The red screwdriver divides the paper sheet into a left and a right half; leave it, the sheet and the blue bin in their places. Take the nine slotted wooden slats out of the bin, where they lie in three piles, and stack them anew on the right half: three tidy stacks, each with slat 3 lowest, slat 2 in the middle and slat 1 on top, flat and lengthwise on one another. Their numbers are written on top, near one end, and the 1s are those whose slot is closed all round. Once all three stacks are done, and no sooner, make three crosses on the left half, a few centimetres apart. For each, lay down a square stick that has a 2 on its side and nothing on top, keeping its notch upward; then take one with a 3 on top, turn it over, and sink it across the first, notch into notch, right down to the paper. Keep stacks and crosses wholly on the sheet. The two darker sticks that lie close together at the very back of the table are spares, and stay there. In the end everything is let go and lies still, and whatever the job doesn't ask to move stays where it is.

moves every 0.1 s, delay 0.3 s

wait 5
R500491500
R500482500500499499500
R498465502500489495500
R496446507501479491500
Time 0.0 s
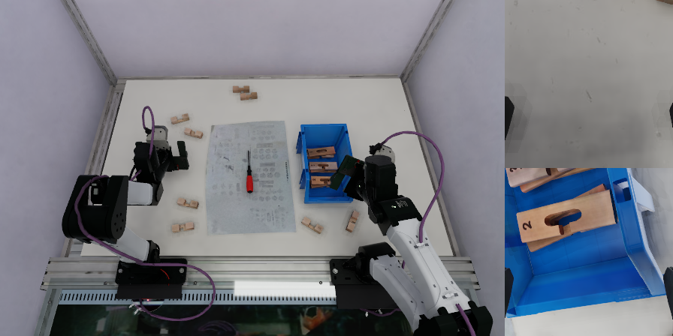C561 R565712355495566575592532478087 L430729391509538592600495492087

R492442514503464488500
R490451515502452485500
R484474516501441484500
R479487517501434484500
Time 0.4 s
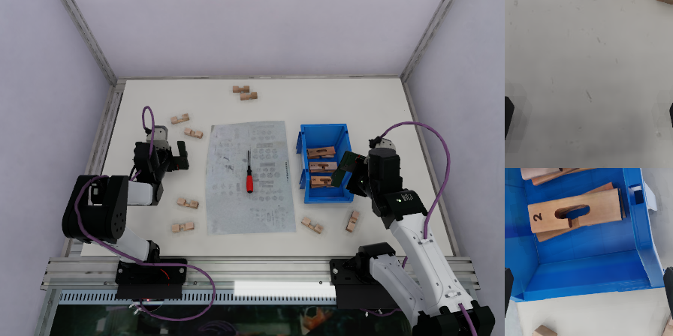C561 R564704356491567574595528486087 L430729391509538592600495492087

R475497520503430487500
R474500522505428490500
R475500524508429493500
R476503525510429495500
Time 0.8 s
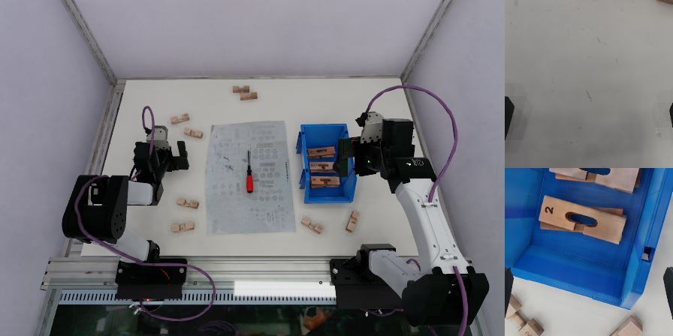C561 R561699363464575556591515538087 L430729391509538592600495492087

R477506522510433497500
R478508519509435499500
R480505511508447502500
R482502505507456504500
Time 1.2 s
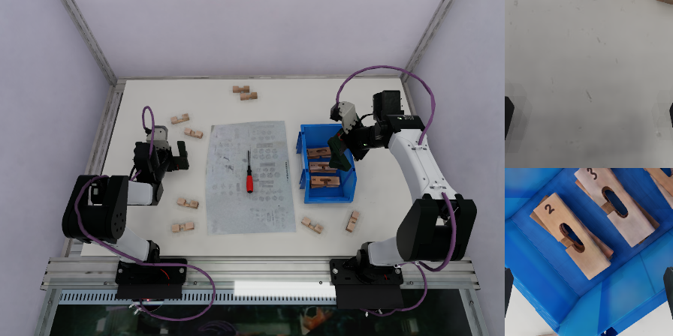C561 R556703373443578527551508585087 L430729391509538592600495492087

R487496495505472505500
R490490493503483505500
R491488493502491505500
R492488495501494505500
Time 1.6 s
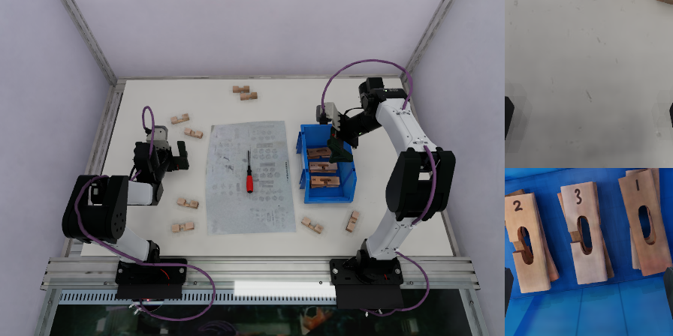C561 R554709379438578504510503599087 L430729391509538592600495492087

R492488497500496505500
R492488497500497505500
R493490498500498504500
R495496497499499503500
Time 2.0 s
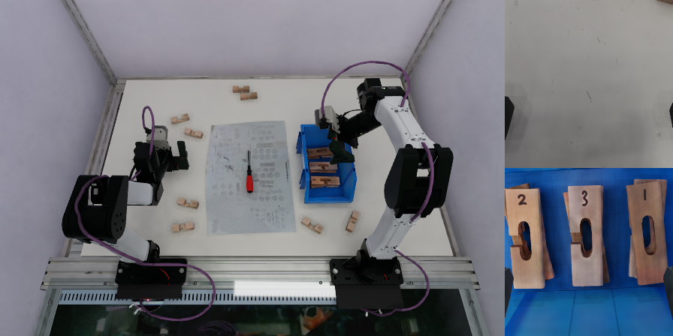C561 R553708378437578502504501600087 L430729391509538592600495492087

R497499497
hold
hold
hold
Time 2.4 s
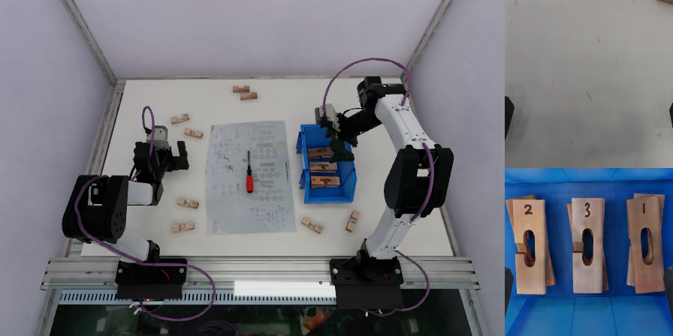C561 R551705377434575501501501600087 L430729391509538592600495492087

hold
hold
R496512503503501497466
R491523505506501495466
R489531505508502494468
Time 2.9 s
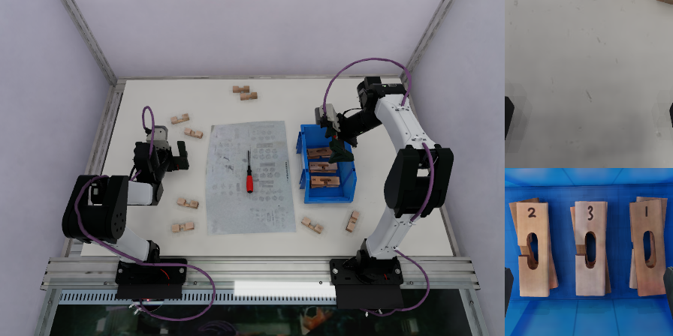C561 R551705377434575500501501600087 L430729391509538592600495492087

R492531505509503493491
R499517509510504493494
R504505511510504495500
R507499510508504496500
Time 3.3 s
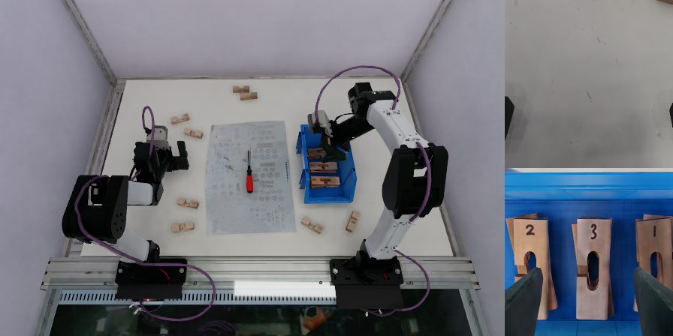C561 R546714375435576499499501600047 L430729391509538592600495492087

R508499505505503496500
R507501501503503496500
R507501500502503496500
R507501499502502497500
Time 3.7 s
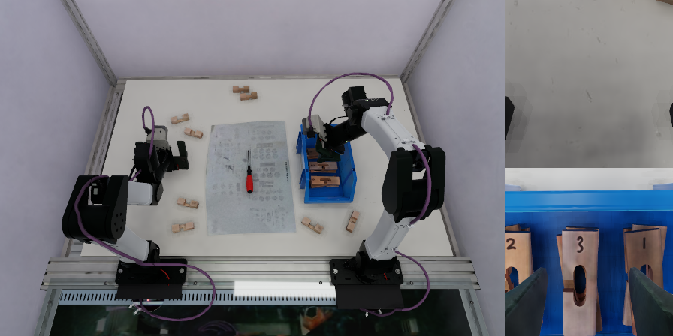C561 R545715378436577505500494600046 L430729391509538592600495492087

R505500500502501498500
R503500500
R502501500
hold
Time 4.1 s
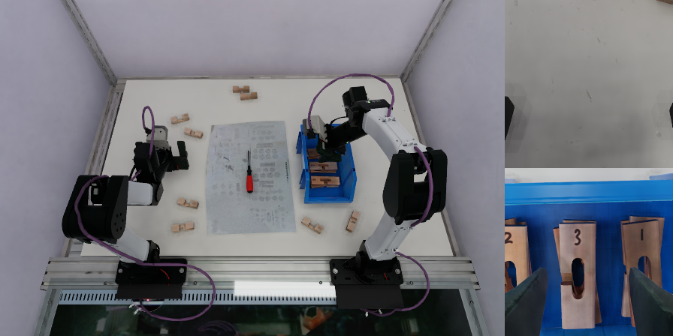C561 R546715378438578507502492600046 L430729391509538592600495492087

hold
hold
R500509500499501500500
R500517501
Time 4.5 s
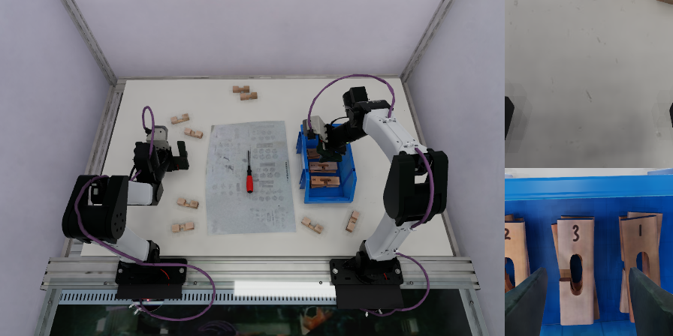C561 R547715378439579508502492600046 L430729391509538592600495492087

R500524502
R499526503498501500500
R499520505
R499521504496501500500
R500522501495501500500
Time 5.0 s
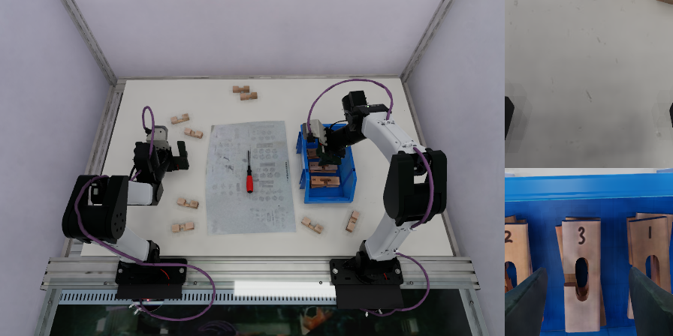C561 R547719377439579508502492600046 L430729391509538592600495492087

R500522499493500499500
R500522497493500499500
R500520498493500499500
R500518498494500499500
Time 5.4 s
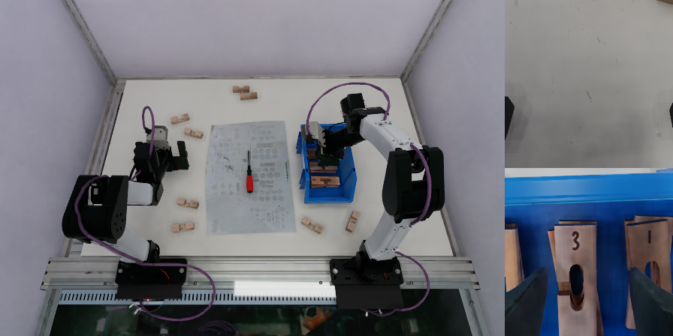C561 R547723378439579507502493600046 L430729391509538592600495492087

R500517498494500500500
R500516498494500500500
R500514498495500500500
R500511499496500500500
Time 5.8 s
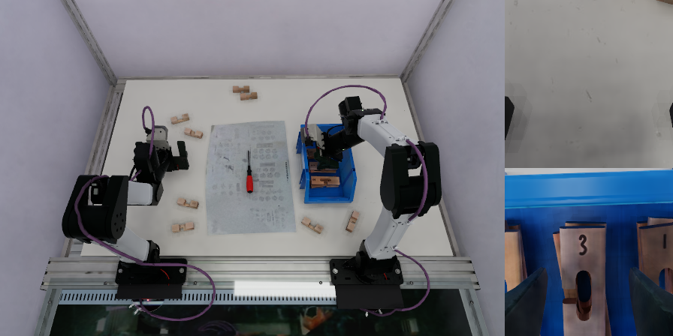C561 R547726377439580504502497600046 L430729391509538592600495492087

R500508499497500500500
R500508499
R500508500
R500508499
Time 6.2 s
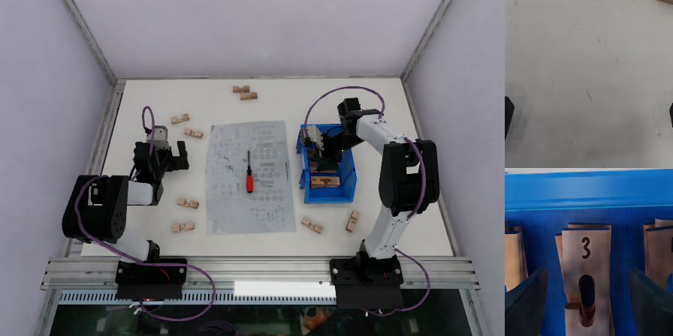C561 R547728377440580502502499600046 L430729391509538592600495492087

R499507499
R499504500
hold
hold
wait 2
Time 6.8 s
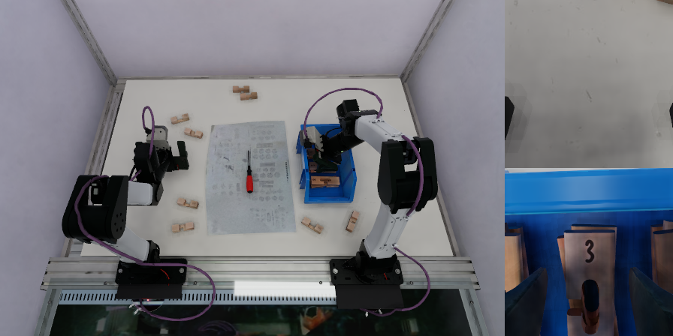C561 R547730377440580500502502600046 L430729391509538592600495492087

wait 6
R500499501500500500460
R500499501500500500460
R500499501500500500466
R500499501500500500473
R500499501500500500473
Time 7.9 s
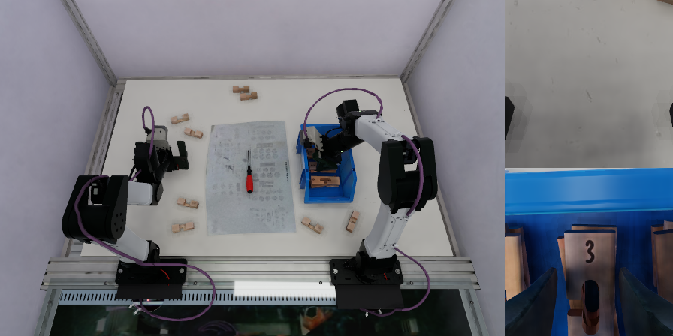C561 R547730377440580500503502600028 L430729391509538592600495492087

R500499501500500500473
R500489501502500500490
R499479502504500501490
R499454503507500501490
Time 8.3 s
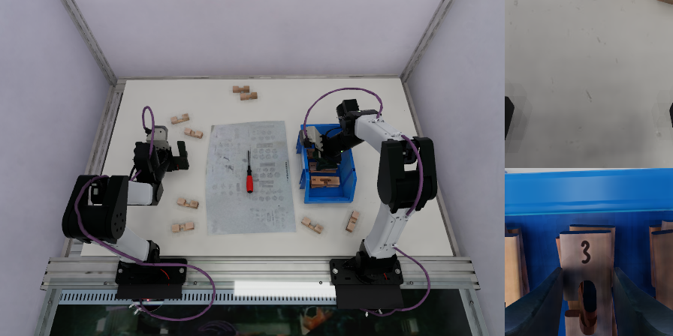C561 R547730377440580500503502600028 L430729391509538592600495492087

R499430503509500501490
R498406503509502501490
R498396500507503501490
R491409499501515500490
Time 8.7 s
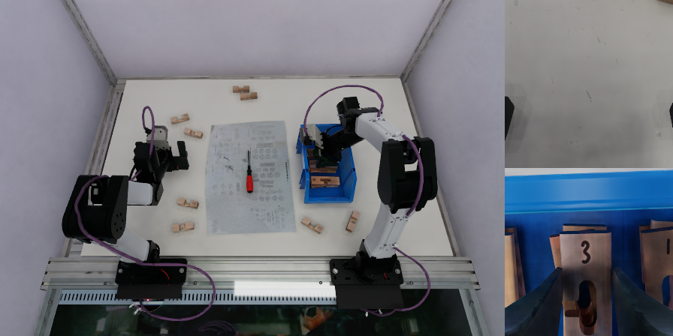C561 R547726378440580502503500600028 L430729391509538592600495492087

R484428499495526500490
R476455504491540500490
R469469513491549500490
R466486527493556501490
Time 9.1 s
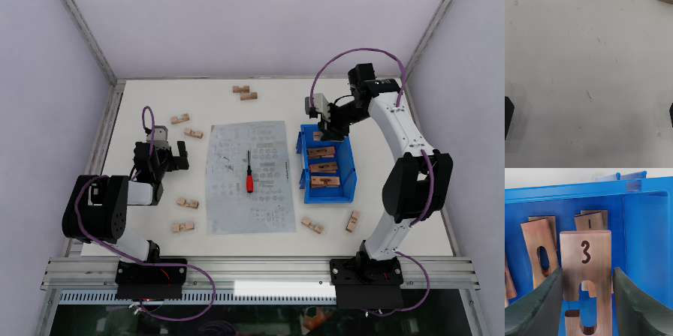C561 R545696385439577516510487599028 L430729391509538592600495492087

R464494541497560501490
R462509552501560502490
R460524557502558503490
R461538557503556503490
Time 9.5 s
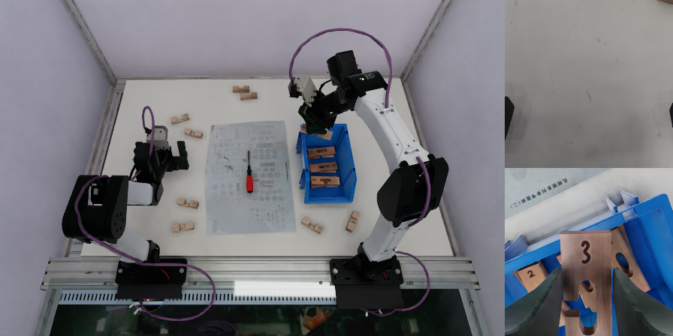C561 R532689388451581531551498586028 L430729391509538592600495492087

R463541556505554504490
R466543554508551504490
R470545550511549504490
R479546542512543503490
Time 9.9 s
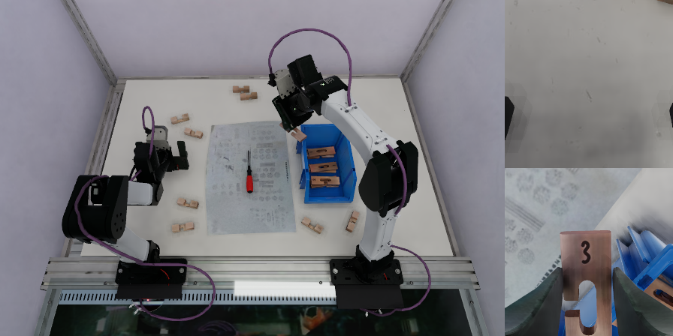C561 R519704399471585543584501554028 L430729391509538592600495492087

R486546535512538503490
R493535528512528502490
R498528523511519502490
R501520517510512501490
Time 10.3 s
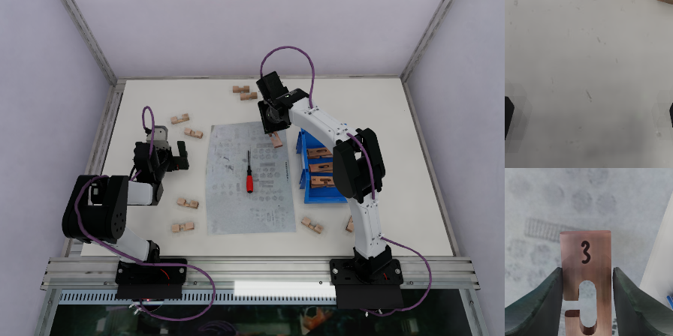C561 R510723407491586551598500519028 L430729391509538592600495492087

R504517512508508500490
R504512509507506499490
R504507507506504498490
R505504506506504498490
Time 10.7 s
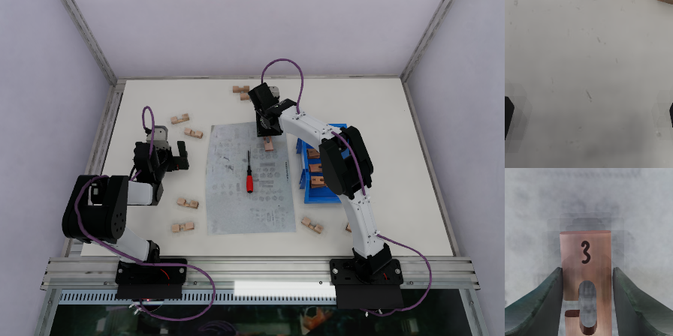C561 R508730411495583555600502507028 L430729391509538592600495492087

R505503506505503497490
R506503504505503497490
R506502504504503497490
R506503503504503497490
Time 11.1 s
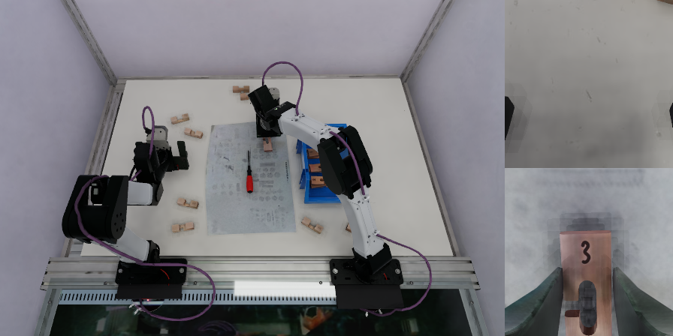C561 R508732412495582557600503505028 L430729391509538592600495492087

R504499503503502498490
R501498503
R500497502
R500497501
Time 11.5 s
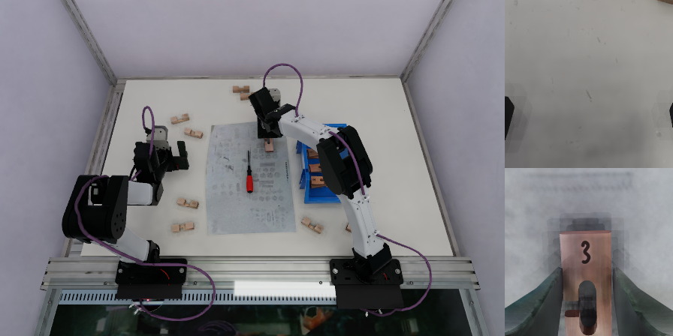C561 R510734413499581559600500502028 L430729391509538592600495492087

R499498500
R499498499
R499498499
hold
